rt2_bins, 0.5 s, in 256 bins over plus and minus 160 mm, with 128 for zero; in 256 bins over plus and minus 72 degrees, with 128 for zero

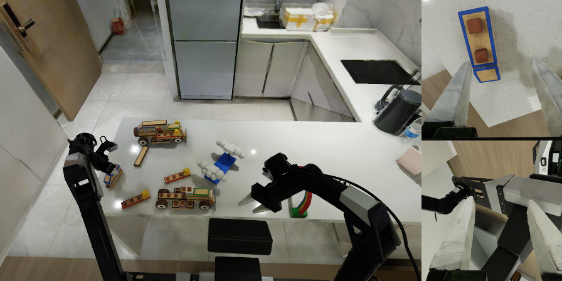R 234 -72 231, -8 59 -81, -22 -80 -56, 49. L 441 520 108, 25 -11 -96, -39 -92 0, 56. Camera -76 50 957, 64 2 -77, 4 -100 1

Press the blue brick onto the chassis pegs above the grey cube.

0 128 128 128 128 128 128 125 133 137 102 128 128 137 111
